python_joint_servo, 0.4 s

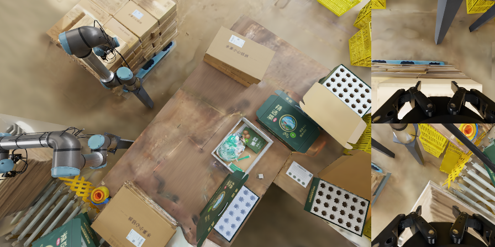R joints -69 -100 103 -100 -89 9, -369 -596 471, -11 -7 -99, 22 -98 5, 87. L joints 218 -82 139 -147 -90 -30, -336 511 150, 0 0 -100, -35 -94 0, 87. Camera 689 -138 1547, -5 16 -99, 95 30 0
right.servo_j([-1.202, -1.747, 1.799, -1.747, -1.549, 0.156])
right.gripper.move(0.087)
left.servo_j([3.813, -1.432, 2.431, -2.571, -1.574, -0.532])
left.gripper.move(0.087)

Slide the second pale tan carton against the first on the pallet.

left.servo_j([3.813, -1.680, 2.318, -2.211, -1.572, -0.535])
left.gripper.move(0.088)
